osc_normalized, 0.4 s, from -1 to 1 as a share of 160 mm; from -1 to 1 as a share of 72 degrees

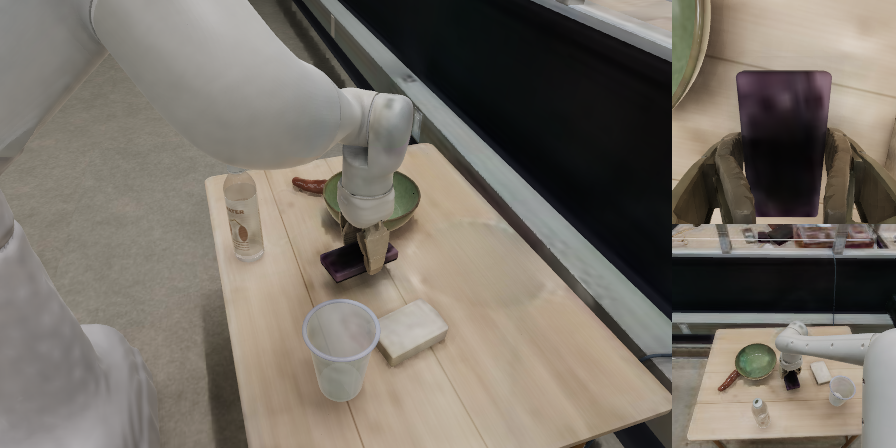R 579 -43 48, 0 -1 -100, 19 -98 0, 64. Camera 334 -622 621, 25 74 -62, 95 -32 0

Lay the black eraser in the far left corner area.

[-0.002, 0.002, 0.106, 0.000, 0.000, 0.000, 0.73]
